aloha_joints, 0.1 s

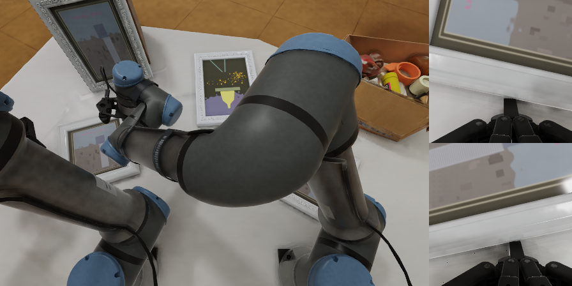R joints -32 -127 -92 -41 102 -38, 439 303 23, -9 25 -96, 99 11 -6, 0. L joints -24 -106 -119 -57 79 125, 348 579 28, 9 -25 -96, -86 -50 5, 0. Camera 72 0 745, 43 2 -91, 1 -100 -1
[-0.426, -1.850, -2.072, -0.990, 1.378, 2.187, 0.00, -0.560, -2.216, -1.607, -0.716, 1.785, -0.662, 0.00]

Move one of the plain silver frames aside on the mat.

[-0.427, -1.856, -2.077, -0.988, 1.374, 2.187, 0.00, -0.557, -2.219, -1.608, -0.706, 1.789, -0.663, 0.00]
